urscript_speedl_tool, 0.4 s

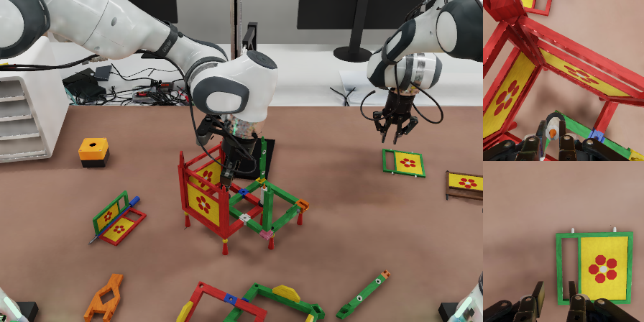R 480 731 1126, -1 100 1, 97 1 -25, 28. L -32 672 823, -24 97 5, 23 1 97, 14. Camera 817, 0 59 81, 100 -1 0

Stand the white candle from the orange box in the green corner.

speedl(in_tool([0.000, 0.000, 0.000, 0.00, 0.00, 0.00]), a=5) # right
rq_move(172) # right
speedl(in_tool([-0.001, 0.003, 0.015, 0.02, 0.01, 0.00]), a=5) # left
rq_move(255) # left
